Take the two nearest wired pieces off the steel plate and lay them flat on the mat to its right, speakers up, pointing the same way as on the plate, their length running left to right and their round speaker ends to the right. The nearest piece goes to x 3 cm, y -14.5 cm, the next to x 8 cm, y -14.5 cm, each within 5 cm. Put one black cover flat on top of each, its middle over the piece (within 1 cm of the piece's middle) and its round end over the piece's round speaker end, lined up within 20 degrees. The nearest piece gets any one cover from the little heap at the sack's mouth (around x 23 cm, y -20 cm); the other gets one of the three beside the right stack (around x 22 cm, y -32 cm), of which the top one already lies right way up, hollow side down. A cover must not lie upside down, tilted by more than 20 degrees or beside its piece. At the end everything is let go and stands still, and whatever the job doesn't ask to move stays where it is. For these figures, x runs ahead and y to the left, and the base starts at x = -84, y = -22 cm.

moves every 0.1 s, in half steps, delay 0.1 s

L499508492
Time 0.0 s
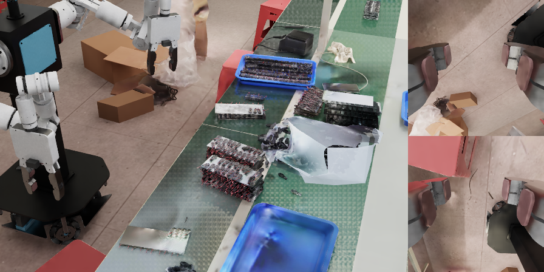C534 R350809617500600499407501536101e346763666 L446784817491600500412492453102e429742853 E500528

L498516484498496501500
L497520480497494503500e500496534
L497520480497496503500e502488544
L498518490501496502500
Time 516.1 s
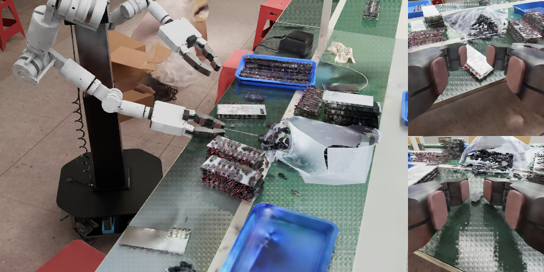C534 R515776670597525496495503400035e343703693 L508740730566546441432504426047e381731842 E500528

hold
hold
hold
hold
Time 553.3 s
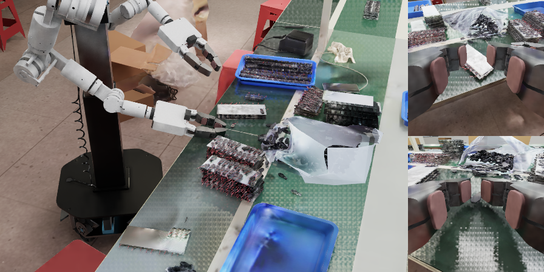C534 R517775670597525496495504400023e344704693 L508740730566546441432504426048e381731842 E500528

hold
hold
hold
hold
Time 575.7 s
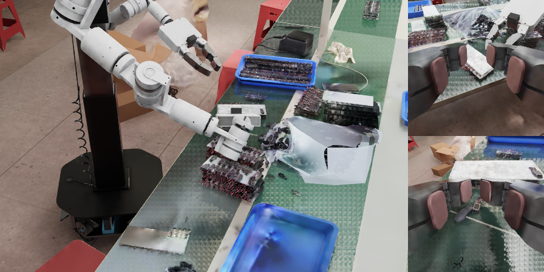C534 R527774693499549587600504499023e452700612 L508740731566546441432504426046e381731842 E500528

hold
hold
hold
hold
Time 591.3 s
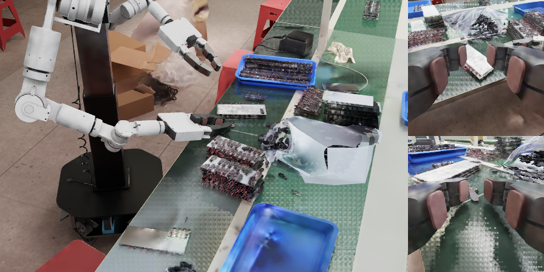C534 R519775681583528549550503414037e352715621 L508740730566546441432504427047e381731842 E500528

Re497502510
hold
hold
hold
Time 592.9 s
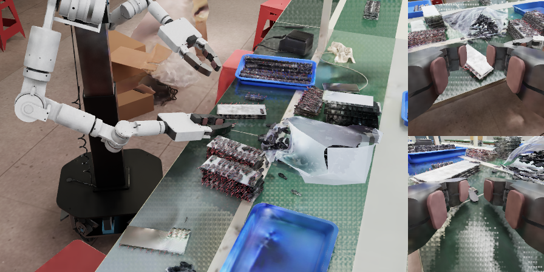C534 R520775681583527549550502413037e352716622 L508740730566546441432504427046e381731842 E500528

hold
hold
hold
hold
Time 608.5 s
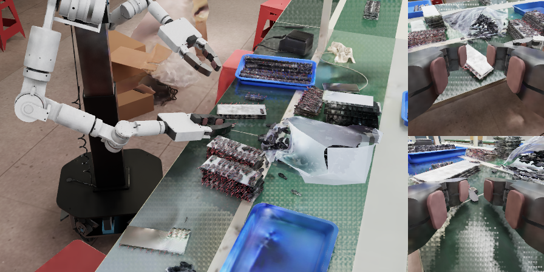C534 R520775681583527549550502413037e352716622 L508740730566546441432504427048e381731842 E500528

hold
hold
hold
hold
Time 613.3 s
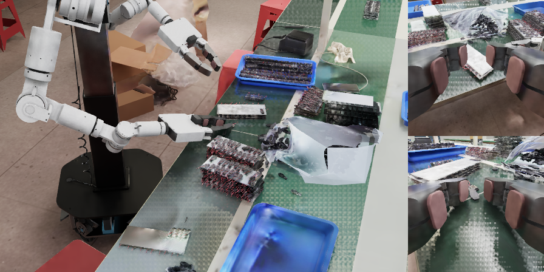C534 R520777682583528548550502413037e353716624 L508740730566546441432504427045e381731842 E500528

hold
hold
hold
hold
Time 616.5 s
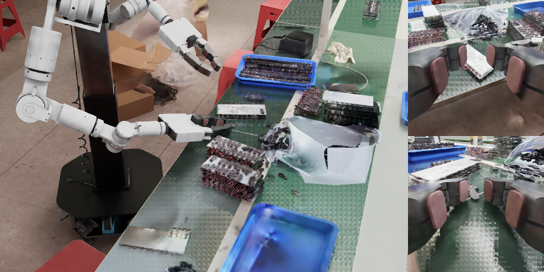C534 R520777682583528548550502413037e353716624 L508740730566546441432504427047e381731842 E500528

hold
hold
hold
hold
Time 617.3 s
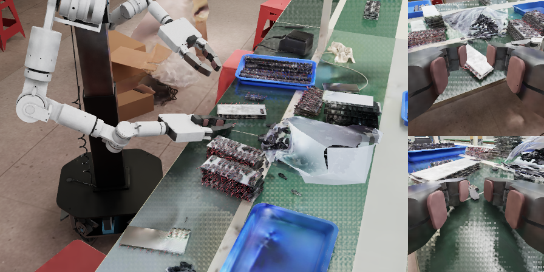C534 R520777682583528548550502413037e353716624 L508740730566546441432504427048e381731842 E500528

hold
hold
hold
hold
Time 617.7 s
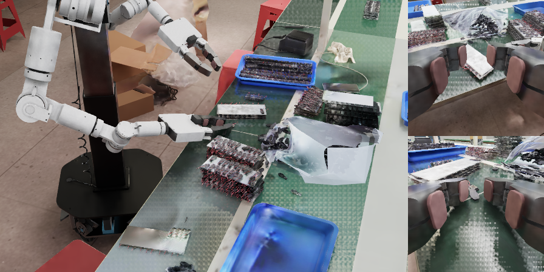C534 R520777682583528548550502413037e353716624 L508740730566546441432504427048e381731842 E500528

hold
hold
hold
hold
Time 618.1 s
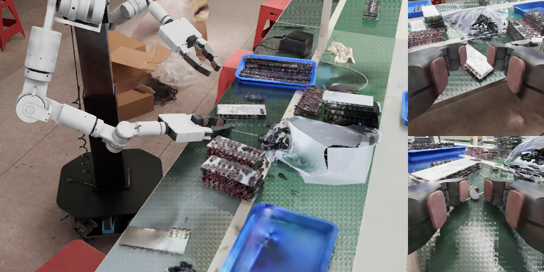C534 R520777682583528548550502413037e353716624 L508740730566546441432504427048e381731842 E500528

hold
hold
hold
hold
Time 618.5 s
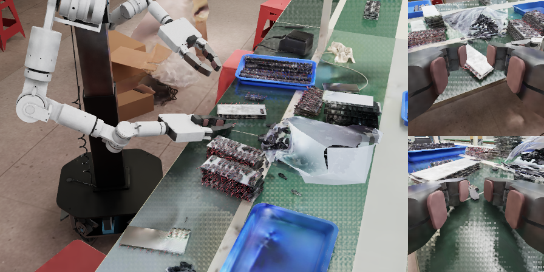C534 R520777682583528548550502413037e353716624 L508740730566546441432504427047e381731842 E500528

hold
hold
hold
hold
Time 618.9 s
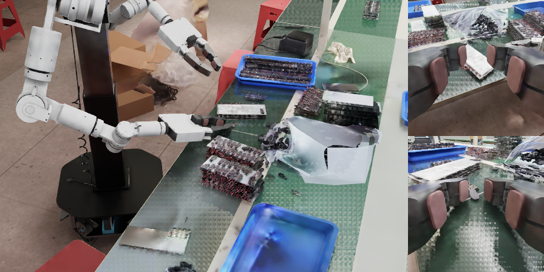C534 R520777682583528548550502413037e353716624 L508740730566546441432504427047e381731842 E500528

hold
hold
hold
hold
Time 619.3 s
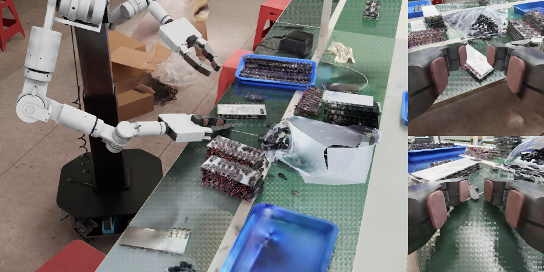C534 R520777682583528548550502413037e353716624 L508740730566546441432504427048e381731842 E500528

hold
hold
hold
hold
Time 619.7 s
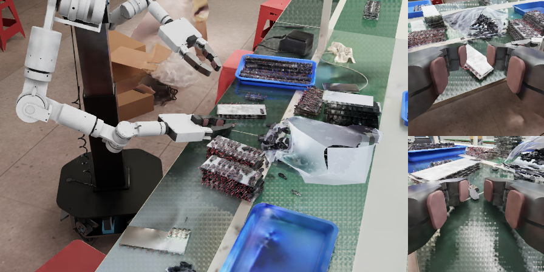C534 R520777682583528548550502413037e353716624 L508740730566546441432504427046e381731842 E500528

hold
hold
hold
hold
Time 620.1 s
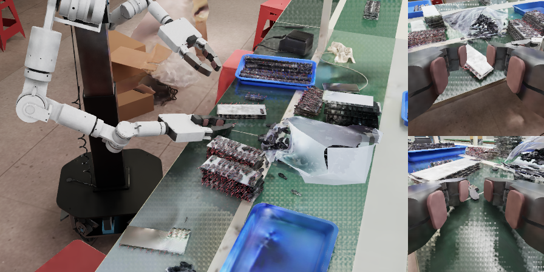C534 R520777682583528548550502413037e353716624 L508740730566546441432504427046e381731842 E500528

hold
hold
hold
hold
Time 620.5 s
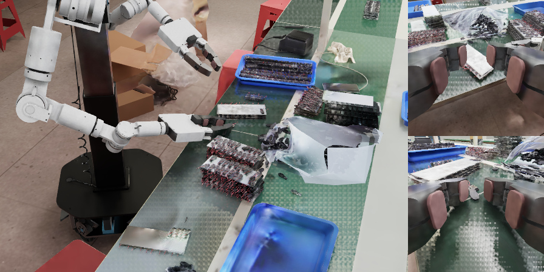C534 R520777682583528548550502413037e353716624 L508740730566546441432504427046e381731842 E500528

hold
hold
hold
hold
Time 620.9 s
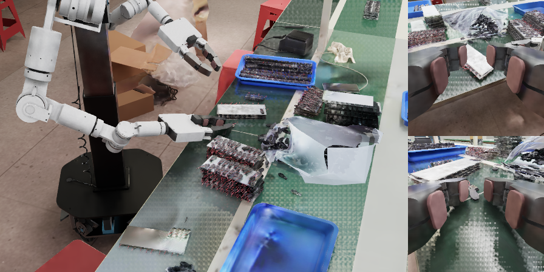C534 R520777682583528548550502413037e353716624 L508740730566546441432504427045e381731842 E500528

hold
hold
hold
hold
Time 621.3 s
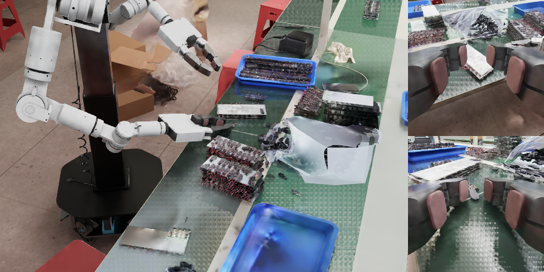C534 R520777682583528548550502413037e353716624 L508740730566546441432504427045e381731842 E500528

hold
hold
hold
hold
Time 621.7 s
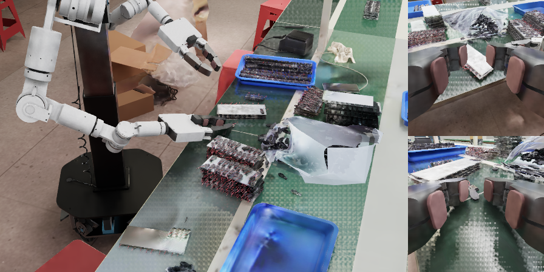C534 R520777682583528548550502413037e353716624 L508740730566546441432504427045e381731842 E500528

hold
hold
hold
hold
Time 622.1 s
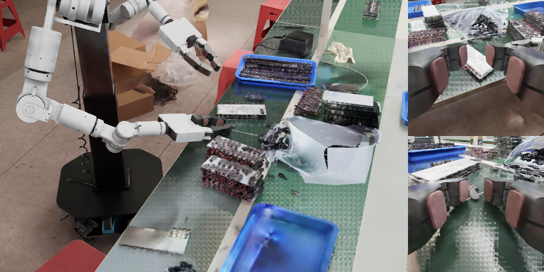C534 R520777682583528548550502413037e353716624 L508740730566546441432504427045e381731842 E500528

hold
hold
hold
hold
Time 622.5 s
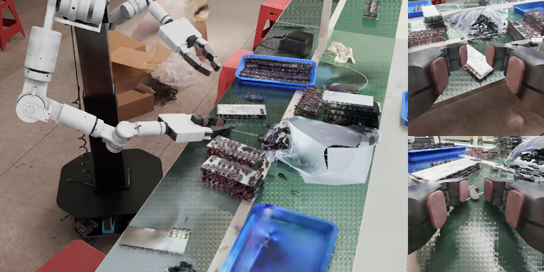C534 R520777682583528548550502413037e353716624 L508740730566546441432504427045e381731842 E500528

hold
hold
hold
hold
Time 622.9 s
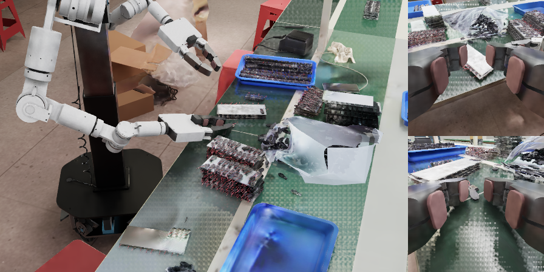C534 R520777682583528548550502413037e353716624 L508740730566546441432504427045e381731842 E500528

hold
hold
hold
hold
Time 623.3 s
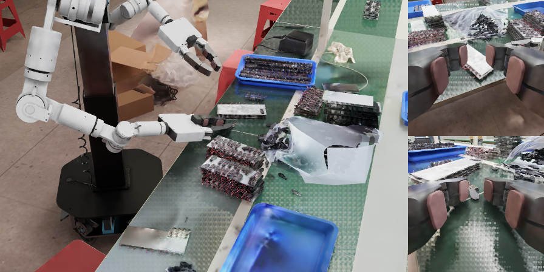C534 R520777682583528548550502413037e353716624 L508740730566546441432504427046e381731842 E500528

hold
hold
hold
hold
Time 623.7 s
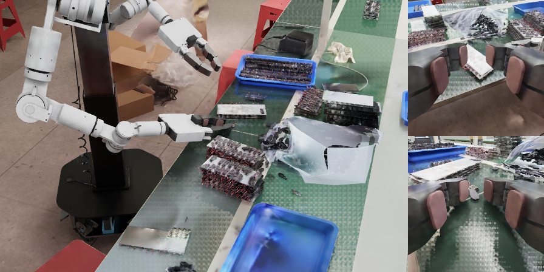C534 R520777682583528548550502413037e353716624 L508740730566546441432504427046e381731842 E500528

hold
hold
hold
hold
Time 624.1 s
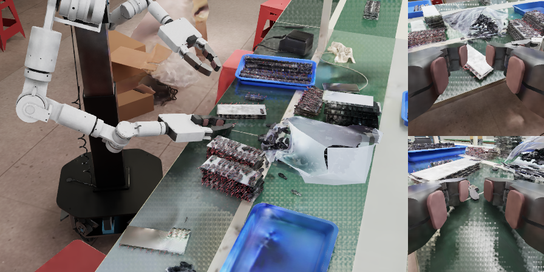C534 R520777682583528548550502413037e353716624 L508740730566546441432504427046e381731842 E500528

hold
hold
hold
hold
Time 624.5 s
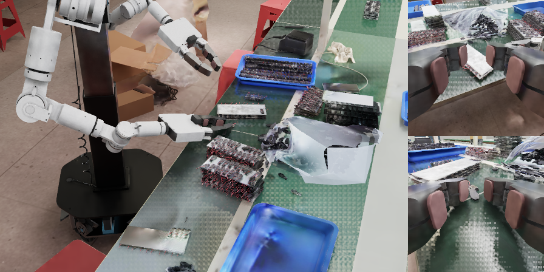C534 R520777682583528548550502413037e353716624 L508740730566546441432504427046e381731842 E500528

hold
hold
hold
hold
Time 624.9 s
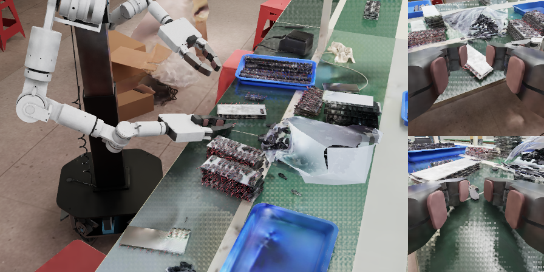C534 R520777682583528548550502413037e353716624 L508740730566546441432504427047e381731842 E500528

hold
hold
hold
hold
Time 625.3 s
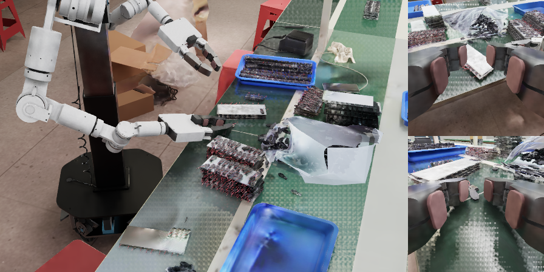C534 R520777682583528548550502413037e353716624 L508740730566546441432504427047e381731842 E500528

hold
hold
hold
hold
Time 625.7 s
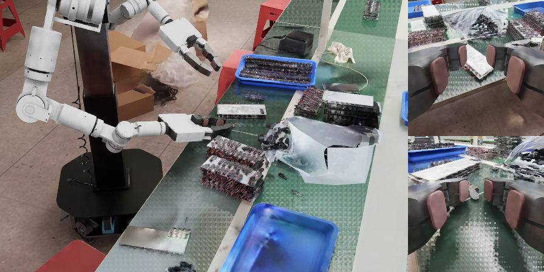C534 R520777682583528548550502413037e353716624 L508740730566546441432504427047e381731842 E500528

hold
hold
hold
hold
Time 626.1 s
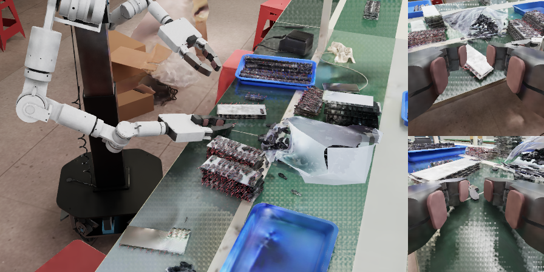C534 R520777682583528548550502413037e353716624 L508740730566546441432504427048e381731842 E500528

hold
hold
hold
hold
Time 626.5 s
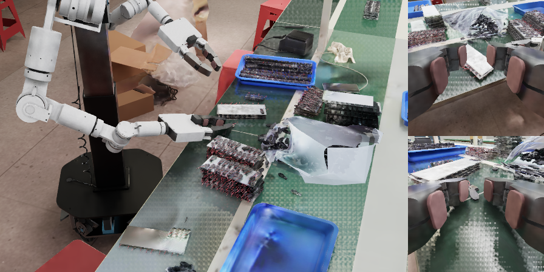C534 R520777682583528548550502413037e353716624 L508740730566546441432504427048e381731842 E500528

hold
hold
hold
hold
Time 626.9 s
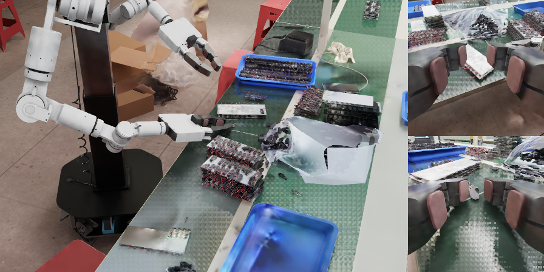C534 R520777682583528548550502413037e353716624 L508740730566546441432504427048e381731842 E500528

hold
hold
hold
hold
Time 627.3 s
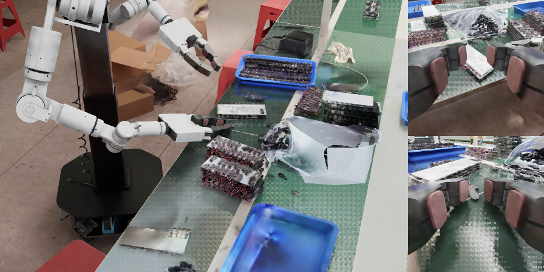C534 R520777682583528548550502413037e353716624 L508740730566546441432504427048e381731842 E500528

hold
hold
hold
hold
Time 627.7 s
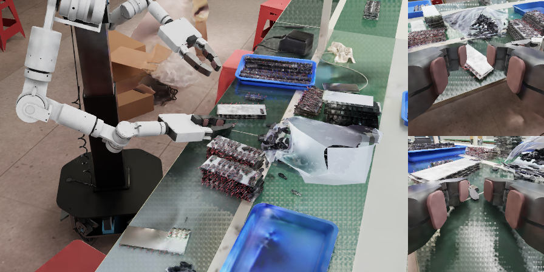C534 R520777682583528548550502413037e353716624 L508740730566546441432504427047e381731842 E500528

hold
hold
hold
hold
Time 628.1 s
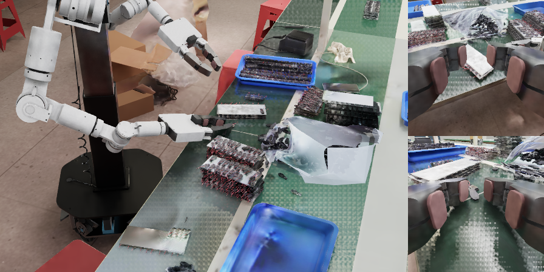C534 R520777682583528548550502413037e353716624 L508740730566546441432504427047e381731842 E500528

hold
hold
hold
hold
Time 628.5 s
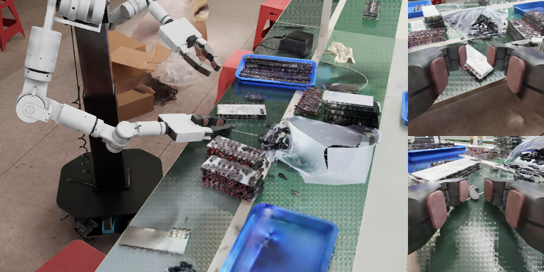C534 R520777682583528548550502413037e353716624 L508740730566546441432504427047e381731842 E500528

hold
hold
hold
hold
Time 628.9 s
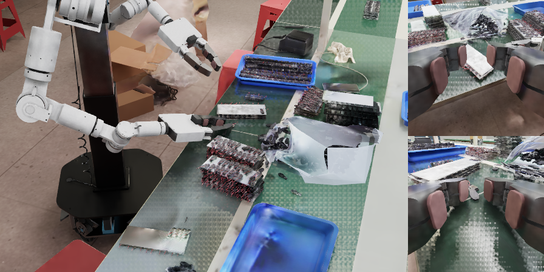C534 R520777682583528548550502413037e353716624 L508740730566546441432504427047e381731842 E500528

hold
hold
hold
hold
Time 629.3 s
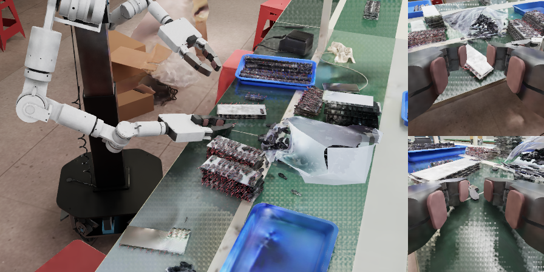C534 R520777682583528548550502413037e353716624 L508740730566546441432504427046e381731842 E500528

hold
hold
hold
hold
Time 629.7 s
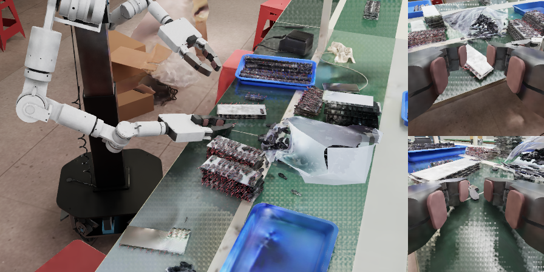C534 R520777682583528548550502413037e353716624 L508740730566546441432504427046e381731842 E500528

hold
hold
hold
hold
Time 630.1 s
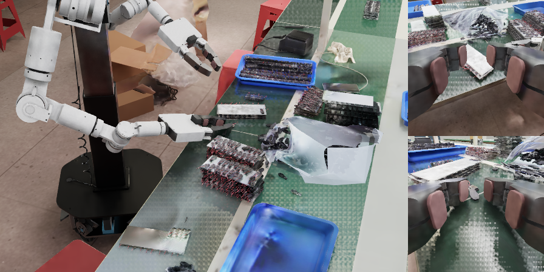C534 R520777682583528548550502413037e353716624 L508740730566546441432504427046e381731842 E500528

hold
hold
hold
hold
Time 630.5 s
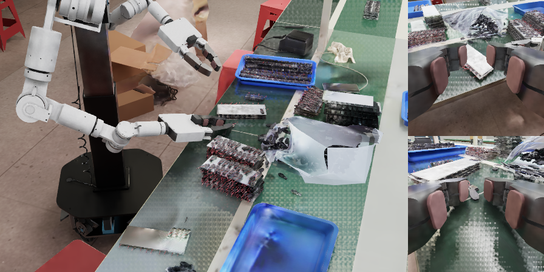C534 R520777682583528548550502413037e353716624 L508740730566546441432504427046e381731842 E500528

hold
hold
hold
hold
